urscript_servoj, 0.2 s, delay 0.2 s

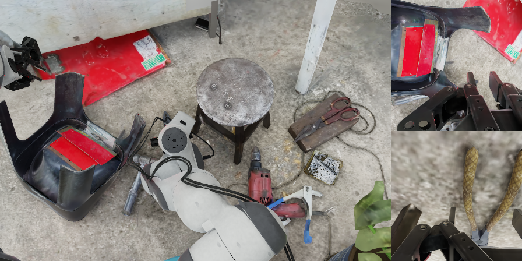R joints 57 49 -16 -100 14 171 9, 576 180 16, 38 19 -91, -43 90 0, 70. L joints 30 -17 -6 -121 -13 118 128, 507 489 429, 31 -5 -95, 94 -16 31, 24. Camera 82 -26 1226, 41 9 -91, 22 -97 0
servoj([0.9916, 0.8616, -0.2822, -1.7457, 0.2379, 2.9919, 0.1541]) # right
rq_move(52) # right
servoj([0.5321, -0.2882, -0.1030, -2.1049, -0.2270, 2.0598, 2.2278]) # left
rq_move(186) # left

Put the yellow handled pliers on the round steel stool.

servoj([0.9945, 0.8591, -0.2829, -1.7481, 0.2382, 2.9903, 0.1549]) # right
rq_move(51) # right
rq_move(185) # left
